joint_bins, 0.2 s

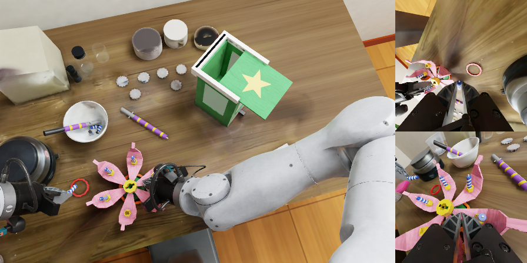R joints -33 -50 -32 -114 91 -14 -34, 270 37 44, 43 57 -70, 48 -80 -36, 0. L joints -29 -49 93 -108 72 3 24, 290 215 92, 3 -51 -86, 61 69 -39, 8. Camera 142 -34 870, 26 -11 -96, -27 -96 4

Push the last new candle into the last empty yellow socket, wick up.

128 128 128 128 128 128 128 0 127 118 117 129 97 96 130 0
